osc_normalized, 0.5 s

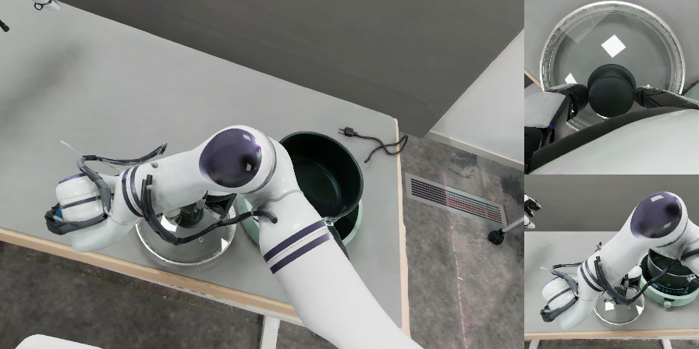R 275 251 77, -1 0 -100, 86 -51 -1, 47, tips 5 38 158, 6 110 163, -11 70 90, -29 70 82, -48 72 76. Camera -113 212 801, 59 -7 -80, 29 -91 30

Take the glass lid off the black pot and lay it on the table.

[-0.007, 0.003, -0.097, 0.002, -0.003, -0.016, 1.00, 0.000, 0.000, 0.000, 0.000, 0.000, 0.000, 0.000, 0.000, 0.000, 0.000, 0.000, 0.000, 0.000, 0.000, 0.000]
